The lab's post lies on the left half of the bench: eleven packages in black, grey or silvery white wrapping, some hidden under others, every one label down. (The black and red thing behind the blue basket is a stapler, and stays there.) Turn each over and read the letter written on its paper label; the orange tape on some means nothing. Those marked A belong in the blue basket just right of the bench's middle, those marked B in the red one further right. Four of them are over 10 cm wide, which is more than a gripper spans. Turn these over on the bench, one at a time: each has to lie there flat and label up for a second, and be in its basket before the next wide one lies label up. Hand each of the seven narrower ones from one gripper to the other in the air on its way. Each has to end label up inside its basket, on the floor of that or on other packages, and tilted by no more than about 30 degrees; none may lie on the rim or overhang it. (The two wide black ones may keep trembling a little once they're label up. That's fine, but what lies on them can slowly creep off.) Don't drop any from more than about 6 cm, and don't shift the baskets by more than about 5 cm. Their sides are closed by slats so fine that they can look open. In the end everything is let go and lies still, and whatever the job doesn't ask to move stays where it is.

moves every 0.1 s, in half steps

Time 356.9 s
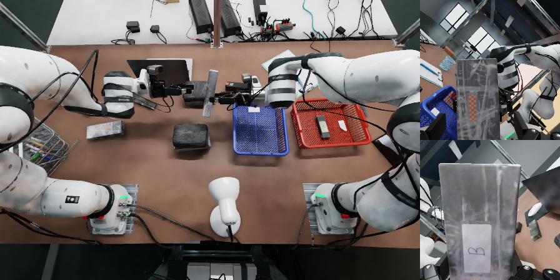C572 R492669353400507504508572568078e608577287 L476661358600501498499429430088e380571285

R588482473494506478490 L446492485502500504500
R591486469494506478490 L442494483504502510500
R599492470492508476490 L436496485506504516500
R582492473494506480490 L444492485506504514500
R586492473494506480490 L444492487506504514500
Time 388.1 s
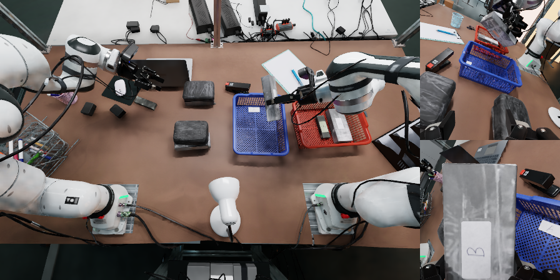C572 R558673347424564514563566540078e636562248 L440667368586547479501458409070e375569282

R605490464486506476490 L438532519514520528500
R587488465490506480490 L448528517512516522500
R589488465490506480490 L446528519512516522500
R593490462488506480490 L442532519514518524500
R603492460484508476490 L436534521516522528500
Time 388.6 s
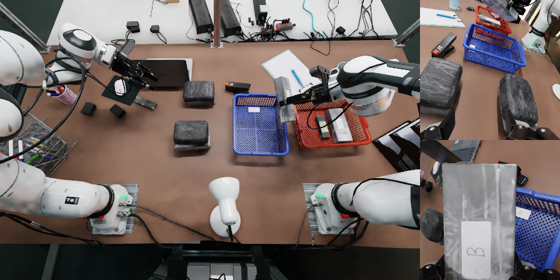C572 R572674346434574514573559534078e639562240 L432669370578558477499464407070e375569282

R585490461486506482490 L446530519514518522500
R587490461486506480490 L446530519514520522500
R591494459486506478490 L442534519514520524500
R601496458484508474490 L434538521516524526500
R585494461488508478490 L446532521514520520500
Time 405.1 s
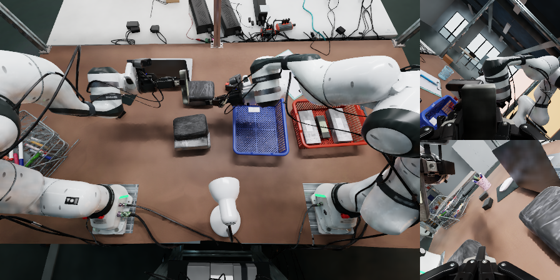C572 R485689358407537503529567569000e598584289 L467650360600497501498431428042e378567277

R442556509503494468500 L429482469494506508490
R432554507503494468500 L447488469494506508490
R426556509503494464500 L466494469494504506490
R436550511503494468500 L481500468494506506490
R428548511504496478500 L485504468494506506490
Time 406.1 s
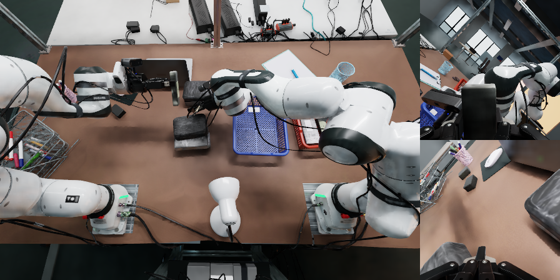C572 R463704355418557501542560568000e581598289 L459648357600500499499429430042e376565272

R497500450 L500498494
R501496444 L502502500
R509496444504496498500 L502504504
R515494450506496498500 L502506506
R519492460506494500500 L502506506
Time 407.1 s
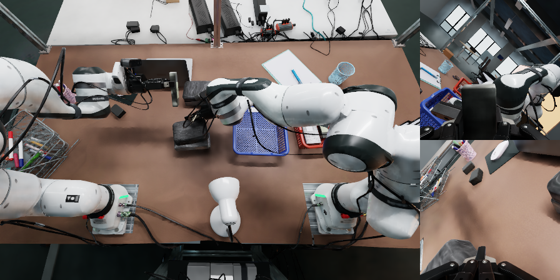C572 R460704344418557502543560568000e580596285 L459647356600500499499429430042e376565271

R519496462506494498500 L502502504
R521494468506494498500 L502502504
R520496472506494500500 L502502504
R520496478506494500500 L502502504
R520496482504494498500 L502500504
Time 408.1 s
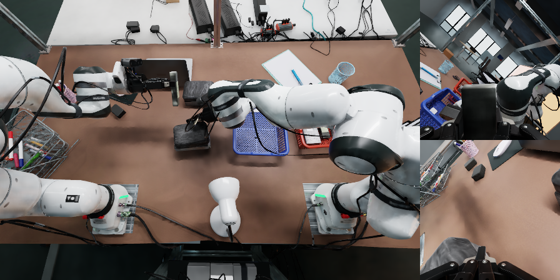C572 R462704340418558502543558569000e582593284 L459648357600500499499429430042e376565272

R502496496
R498498500
R496500502
R496500504
R496500504
R496500504
R496500506
R498500506
R498502506
R498502506
R510486530
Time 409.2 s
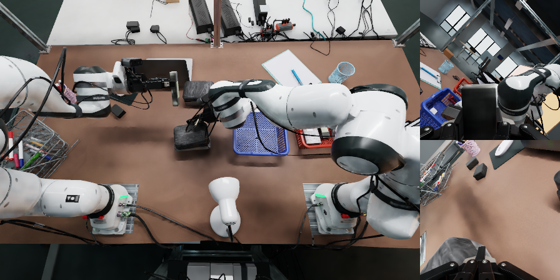C572 R463704339418558501542558570000e583592284 L459648357600500499499429430042e376565272

R521472552
R523470552
R541458547498502514500
R557452535498502526500
R556460521498502526500
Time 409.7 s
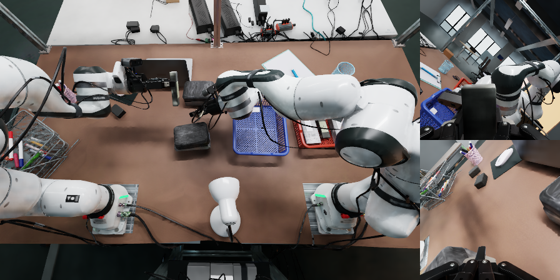C572 R468699348415552500537560571000e587591287 L459648357600500499499429430042e376565272

R572456513500504530500
R580452505499504534500
R568456497500504528500
R576452497499504532540
R580446497499506534540
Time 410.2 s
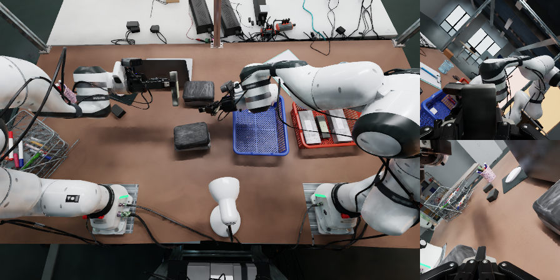C572 R479692350406534499523567571008e595586290 L459648357600500499499429430042e376565272

R566452497502506530540
R570446499502508530540 L526508498
R570436499501506534540 L550518497
R556442499500506528529 L552520499
R552432501500508530516 L566526509
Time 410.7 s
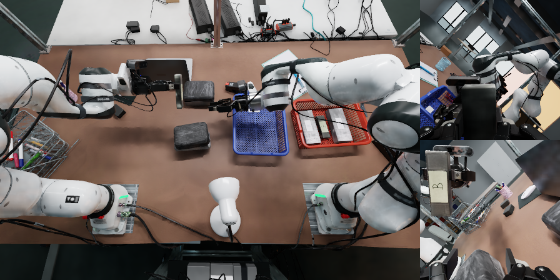C572 R490683350401514498508570571068e603582291 L465649354600501496498428430042e377565273

R546420499499508534500 L572528515
R534430497500508528500 L560524519502494498490
R518430498500508516500 L560526519502494498490
R502434502500508508500 L556524521502494498490
R490432500500508502500 L554522521502494498490
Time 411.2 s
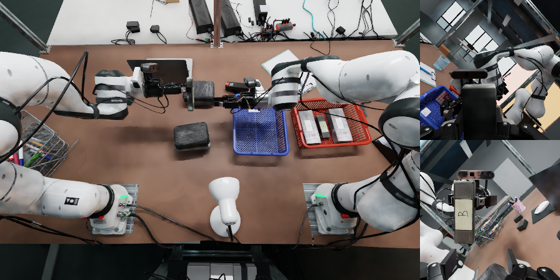C572 R494673350400500498499571571070e607580290 L475653354600500496497429430042e380567277

R490444498498508502500 L542518521500494500490
R494466498496508498500 L538516521500494500490
R498486498494508498500 L534514521500492500490
R500498500492508496500 L532512519502492500490
R500502500492508496500 L530512516502492500490
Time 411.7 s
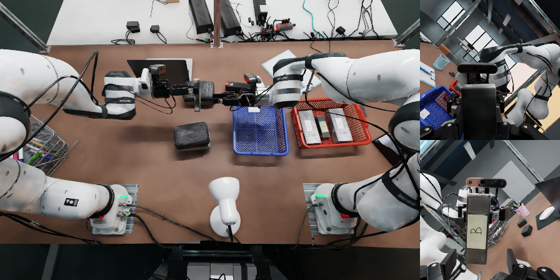C572 R493666349400499498498569573070e609577287 L482656354600500496497429430042e382569281

R498502502492508496500 L526510516502494500490
R498500502494508498500 L524510516500494500490
R498498500494506498500 L524510518500494498490
R498496496 L524510518500492498490
R500496498 L520510518500492500490
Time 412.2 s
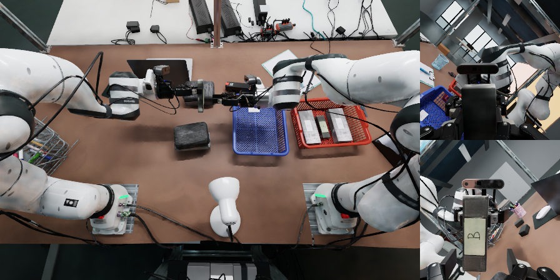C572 R493666350400500501501571570070e608576286 L485657354600500496497429430042e383570282

L514508518502492500490
L510504518502494500490
L506502518502494500490
L506504518500494500490
L506504516500494500490
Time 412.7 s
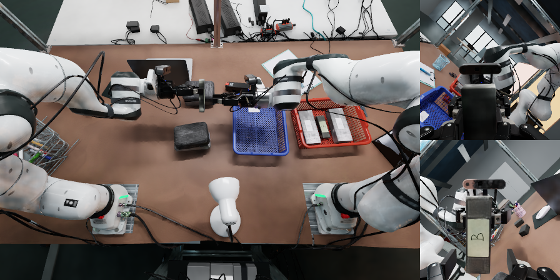C572 R493665349400500502501571570070e609576286 L486658355600500496498429430042e383570283

L506504512
L504502508
L502502504
hold
hold
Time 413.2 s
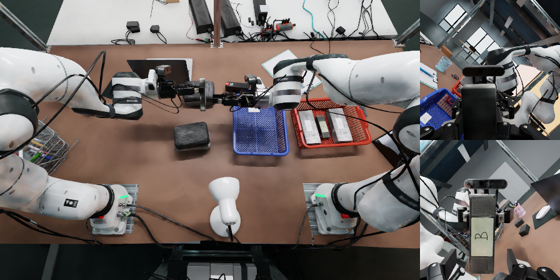C572 R493665349400500502501571570070e609576286 L487658356600500498499429430042e384570283

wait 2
R484500502
R470498502
R470498502
R460500501
R458504503
R456506503
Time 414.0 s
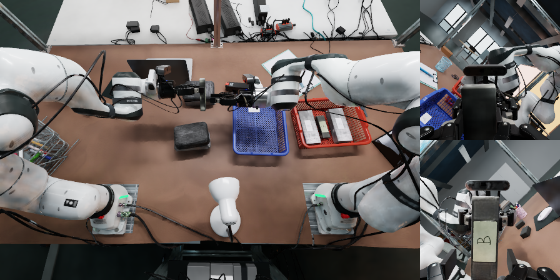C572 R490664349400499502501571571070e608576285 L487658356600500498499429430042e384570283

R462510505
R464510505
R464512505
R462510505
R464510505
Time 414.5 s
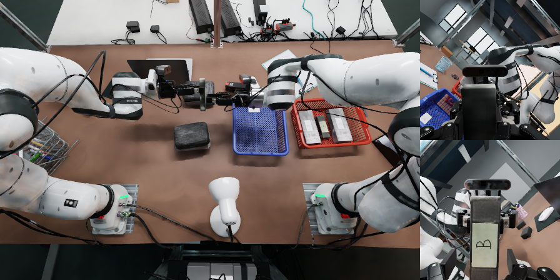C572 R487664349400500502501571571070e607577286 L487658356600500498499429430042e384570283

R468510505
R470510506
R474510506
R478510506
R480510506
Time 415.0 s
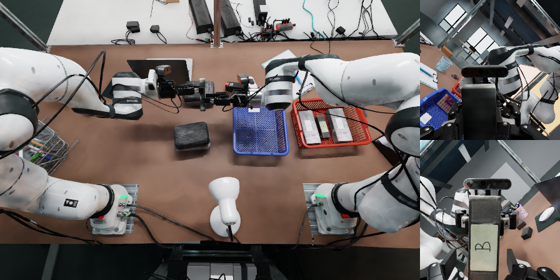C572 R485664349400500502501571571070e606578286 L487658356600500498499429430042e384570283

R482508504
R482508504
R488506502
R494504502
hold
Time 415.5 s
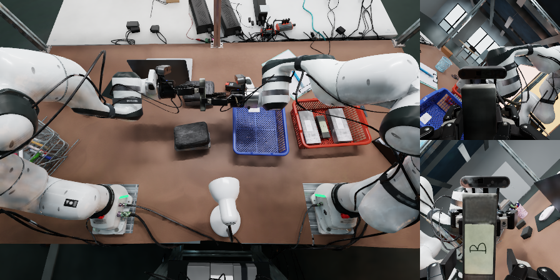C572 R482666350400500501501571570070e604579288 L487658356600500498499429430042e384570283

hold
R502496500
R504496500
R504496500
R504496498
R504496500
R504496498
R504496498
R504496498
R504496498502500500460
R504496498502500500460
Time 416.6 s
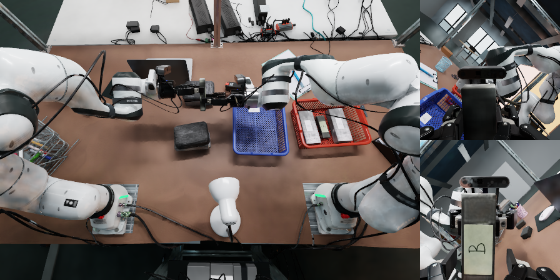C572 R482666350400500501501571570061e604579288 L487658356600500498499429430042e384570283

R504496498502500500460
R504496498502500500460
R504498500500500500460 L502496496
R504498500500500500460 L502496496
R504498500500500500460 L502496496
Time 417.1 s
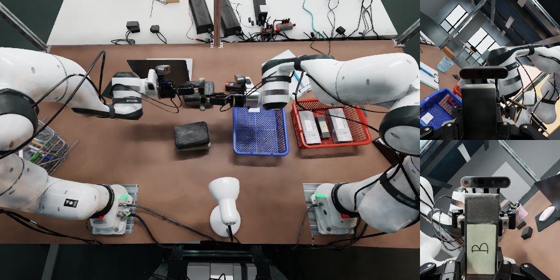C572 R482665350400500501501571570042e604579288 L487659357600501499500429430042e384570283

L502496496
L502496496
L502498496
L502498496
L500498496
L500498496
L500498496500500500528
L500498496500500500528
L500498496500500500528
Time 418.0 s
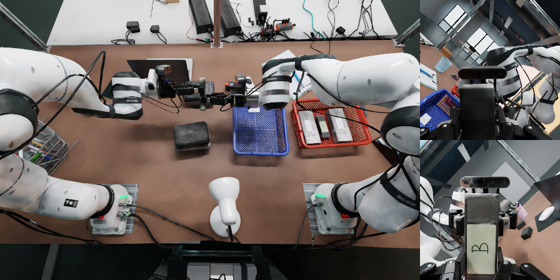C572 R483665350400500502501571570042e604579287 L487658356600499498498429430056e384570283

L498502500500500500520
R498500496 L496506502500498502507
R496500494 L496506504
R496500494 L496506504
R496500494 L496506504
R496500494 L496506504
R496500494 L496506504
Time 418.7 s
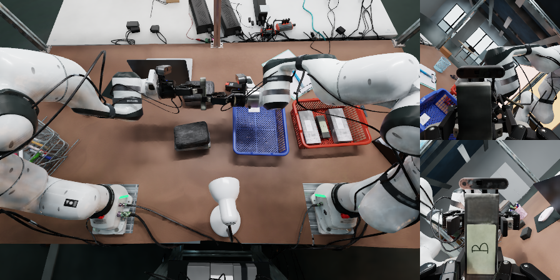C572 R483665350400500502501571570042e605579287 L487658356600500498498429430070e384570283

R496500496 L496504504
R496502496
R520502498 L476500502
R542502499 L456498501
R572502499498502492490 L436498499
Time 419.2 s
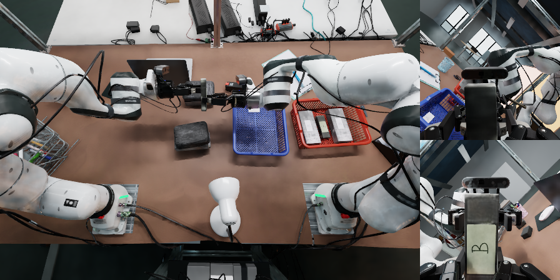C572 R485666350400500502501572570042e605578287 L484659357600500500501429430070e383570283

R596500502496506482490 L426496495
R610494500494508476490 L422496487
R588488495496506480490 L444496483502508500500
R588488489494506478490 L440506475502508500500
R590496487492506476490 L435518467502508500500
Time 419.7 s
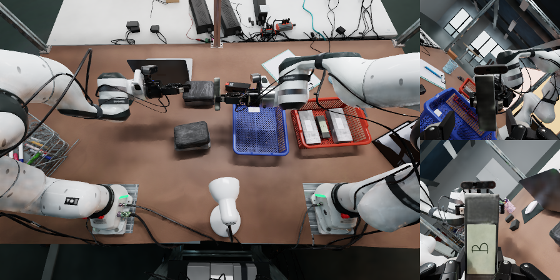C572 R498666350401509506510573567042e612572281 L473659358600500502502429430070e380569281

R600502490492506472490 L421528461500508498500
R582500493494506478490 L435522465502508498500
R586498495494506478490 L431524465494506504500
R590500493492508476490 L429526465486506512500
R600502492492508474490 L421528461478504518500
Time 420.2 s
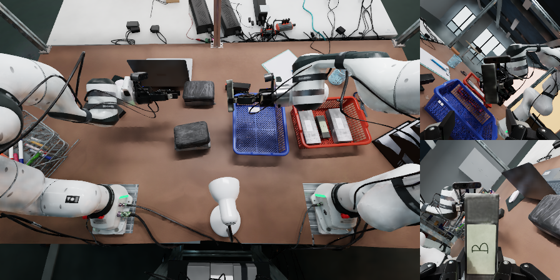C572 R514668349404525509525575562042e620567271 L459665354600503502504426433070e377568280

R580496495494506480490 L437516467480504514500
R584494493494508480490 L433518467478502518519
R590496493494508478490 L429524465476502520519
R600500492492508474490 L419530463472500524518
R580494495496506480490 L435522469478500518500
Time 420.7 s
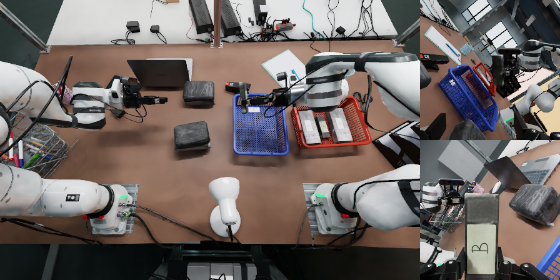C572 R529669347409539512538573556042e627563262 L446670350599513503513418444088e374566275

R582492495496508480490 L435526467476500518500
R588494493494508478490 L433532461474500520500
R600498494492510474490 L425542457470498522500
R580492495496508482490 L441530465478498516500
R582490495496508482490 L462514473458494509500
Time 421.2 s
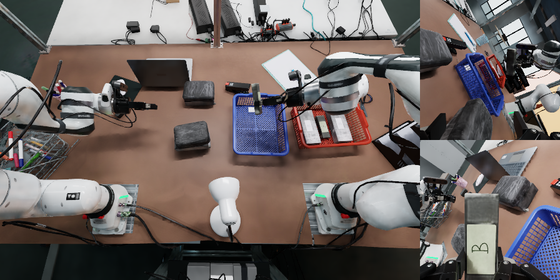C572 R542671346415550513549571551042e633562254 L435676346597523505523413455088e372565271

R588492493494508478490 L482504480436490505500
R602496496492510474490 L492500486416486503500
R578490499496510482490 L494500488436490503500
R580488497498510482490 L494500488434490501500
R588490495496508480490 L496502488426488501500
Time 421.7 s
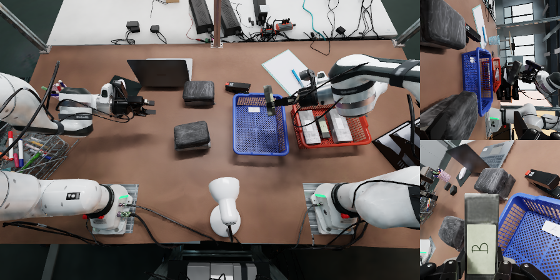C572 R558672344423563514561565544042e638562245 L433677345597524505524403500088e372564269

R600494496494510476490 L496500488414484501500
R578488499498508482490 L496500490434490501500
R580488499498510482490 L496500490432490501500
R586490497496510480490 L496500490424486501500
R598492496494510476490 L496500492414484501500
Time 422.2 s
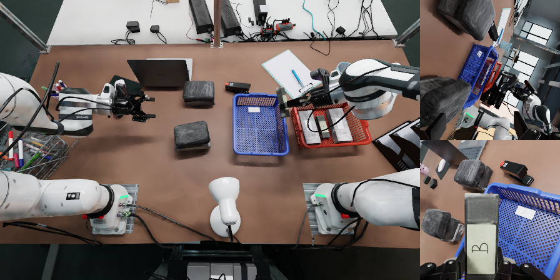C572 R573673343434573514572558538042e641563237 L433677344597525505519414548088e372564269

R576488497498508482490 L496500492436490501500
R576486495496508482490 L496500492434488501500
R580488491496508480490 L496500492424486501500
R592490492494508476490 L496500492412482501500
R572488493496506482490 L496500492434488501500
